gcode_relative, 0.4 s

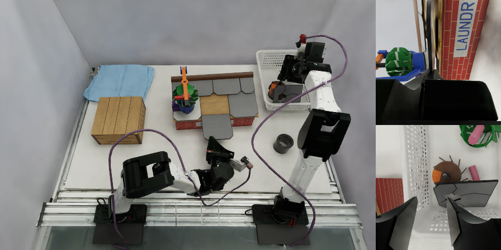R 538 -379 181, 73 7 -68, -7 -98 -17, 44. L 261 -58 127, 97 -20 -12, -12 -1 -99, 4. Camera -157 10 958, 51 3 -86, 1 -100 -4

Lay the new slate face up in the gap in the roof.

T1 G91 G1 X-1.1 Y1.1 Z0.0 A0.0 B0.4 C-0.1 S44.9
T2 G91 G1 X37.8 Y2.4 Z3.8 A0.0 B-1.9 C-0.2 S0.0
